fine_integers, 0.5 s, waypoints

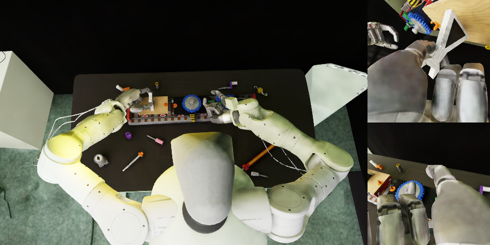R 490 -73 196, 88 46 -11, 44 -70 57, 33, tips -33 -75 200, -29 -114 200, -15 -76 99, 4 -80 92, 22 -87 79. L 507 178 148, 0 -76 -65, 100 1 -1, 16, tips -31 91 192, -30 115 191, -12 79 97, 5 80 91, 24 86 80. Camera 3 52 1301, 32 -1 -95, -7 -100 -1
48972,-7280,19592,19481,11809,20423,3291,-3291,-7525,20026,-2904,-11364,19957,-1545,-7564,9947,373,-8021,9216,2206,-8714,7905,50728,17808,14849,17013,17171,-7902,1623,-3136,9128,19163,-3049,11543,19133,-1226,7914,9737,528,8026,9116,2449,8561,8035

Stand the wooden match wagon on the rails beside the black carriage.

48957,-7266,19582,19477,11831,20418,3417,-3266,-7605,20001,-2880,-11299,19934,-1542,-7559,9952,376,-8016,9220,2206,-8714,7905,50768,17360,14136,17217,16995,-7982,0,-3164,9070,19195,-3040,11509,19116,-1222,7908,9744,529,8026,9117,2449,8561,8035
